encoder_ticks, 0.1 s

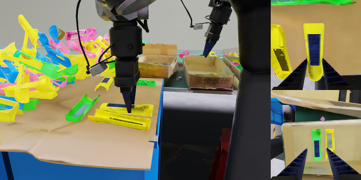R joints 32 -42 -42 -134 -68 92 -110, 176 -432 94, 32 10 -94, 30 -95 0, 55. L joints -53 56 -62 -113 65 83 7, 292 170 15, 0 0 -100, 26 -96 0, 41. Camera 25 683 261, 42 -85 -32, -90 -44 0
2408,1575,1572,529,1273,3090,797,55,1441,2686,1345,767,2793,2991,2128,41

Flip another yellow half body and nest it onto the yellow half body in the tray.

2408,1575,1572,529,1273,3090,797,56,1395,2724,1387,710,2869,3048,2103,25
